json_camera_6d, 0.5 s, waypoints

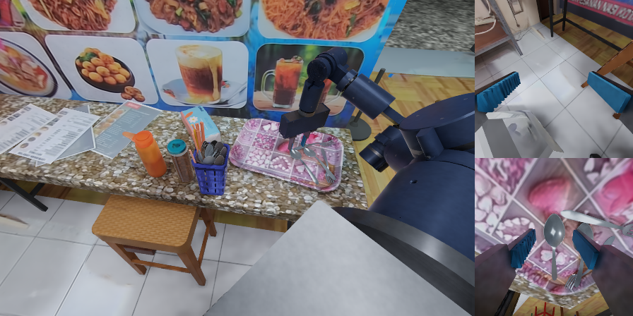R 224 -48 856, 0 64 77, 92 -30 25, 50. L -648 536 651, -51 1 86, 75 -49 44, 91. Base. Head -42 50. Camera 682, -1 -65 -76
{"right": {"position": [0.224, -0.048, 0.856], "rotation": [-0.392, -0.706, 0.590, 0.920, -0.302, 0.250], "gripper": 0.050}, "left": {"position": [-0.648, 0.536, 0.651], "rotation": [-0.429, -0.871, -0.241, 0.749, -0.492, 0.444], "gripper": 0.091}, "base": [0.000, 0.000, 0.000], "head": [-0.734, 0.873]}

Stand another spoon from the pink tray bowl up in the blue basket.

{"right": {"position": [0.224, -0.046, 0.859], "rotation": [-0.393, -0.710, 0.585, 0.920, -0.300, 0.254], "gripper": 0.049}, "left": {"position": [-0.648, 0.536, 0.651], "rotation": [-0.428, -0.871, -0.241, 0.749, -0.491, 0.444], "gripper": 0.091}, "base": [0.000, 0.000, 0.000], "head": [-0.734, 0.873]}
